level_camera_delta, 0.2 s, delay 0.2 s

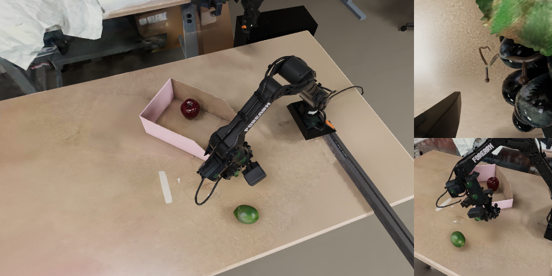R 142 803 395, 42 89 21, -48 2 88, 50. Camera 878, 0 85 52, 100 0 0

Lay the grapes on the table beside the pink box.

R492521514525495518490
